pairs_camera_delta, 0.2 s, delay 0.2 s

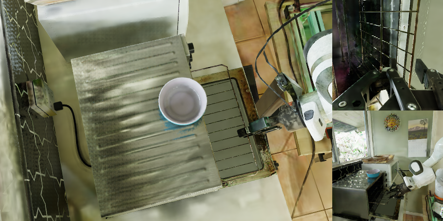R 217 62 1023, -82 34 46, 52 10 85, 35. Camera 1153, 0 -26 -96

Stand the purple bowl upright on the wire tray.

position x=+24 y=-15 z=-25 rotation rx=+0.5 ry=+1.7 rz=-0.2 grip=+1
